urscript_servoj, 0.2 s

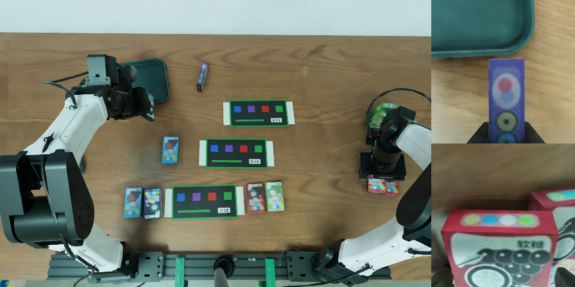R joints -26 108 60 -46 23 -16, 235 -442 24, -22 -32 -92, -14 -92 36, 57. L joints 2 106 72 -31 19 -11, 429 225 96, 42 -28 -86, 11 -93 35, 16. Camera 65 32 799, 33 -1 -94, 0 -100 1
servoj([-0.4592, 1.8777, 1.0483, -0.7989, 0.3980, -0.2735]) # right
rq_move(95) # right
servoj([0.0417, 1.8579, 1.2503, -0.5427, 0.3236, -0.1883]) # left
rq_move(210) # left

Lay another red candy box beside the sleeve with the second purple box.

servoj([-0.4571, 1.8886, 1.0564, -0.8073, 0.4030, -0.2709]) # right
rq_move(110) # right
servoj([0.0192, 1.7621, 1.0849, -0.4429, 0.4525, -0.2433]) # left
rq_move(214) # left
